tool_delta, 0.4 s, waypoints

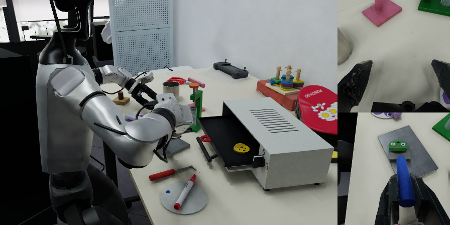R -9 427 772, -21 65 73, 95 -3 30, 15. L -53 478 1115, 79 58 -18, -22 1 -98, 83. Camera 510, 0 42 91, 100 0 0

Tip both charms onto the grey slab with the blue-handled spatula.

R516504496499482504485 L500500500
